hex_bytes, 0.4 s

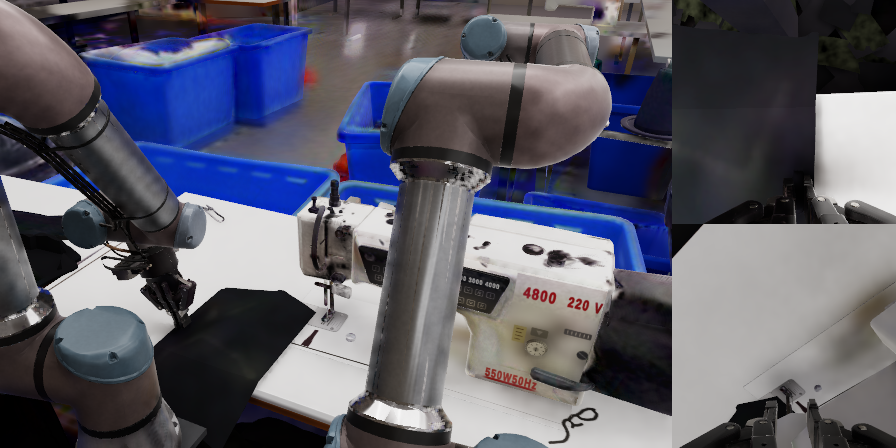R 180 447 1041, -40 89 -22, 44 -3 -90, 27. L -308 690 900, 26 96 -13, -87 29 40, 9. Camera 713, 0 47 88, 100 0 0

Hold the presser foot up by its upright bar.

7BF7229077937B56EAB2A800800800800800800FFA
